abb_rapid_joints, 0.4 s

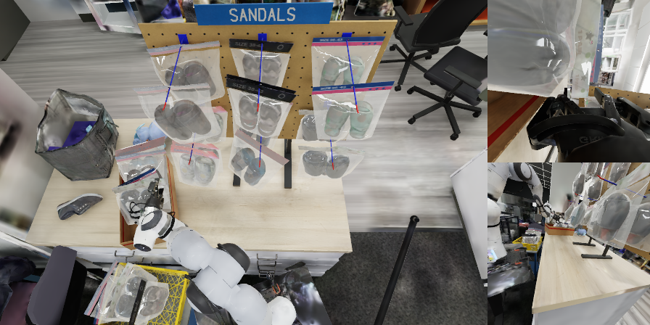R joints 22 23 7 -106 -105 133 -146, 736 248 218, 90 -29 -31, 30 -8 95, 67. Camera 10 -1 1447, 48 -12 -87, -35 -94 -6
MoveAbsJ [21.8,22.9,6.8,-106.3,-105.5,133.1,-146.2], vmax, fine, tool0;
g_MoveTo 66.7;

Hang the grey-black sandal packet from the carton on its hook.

MoveAbsJ [21.2,26.5,6.3,-102.3,-108.7,134.3,-143.8], vmax, fine, tool0;
g_MoveTo 66.5;
